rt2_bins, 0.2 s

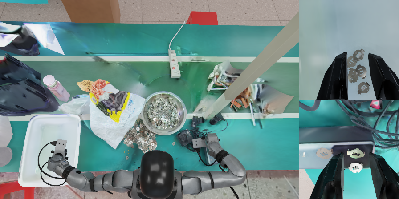R 195 -301 65, 0 -21 -98, 100 7 -1, 30. L 135 525 38, 48 23 -85, -6 -95 -29, 27. Camera 26 46 1149, 37 0 -93, 4 -100 2

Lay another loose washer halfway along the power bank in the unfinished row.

0 128 128 128 128 128 128 141 128 128 128 128 128 128 172
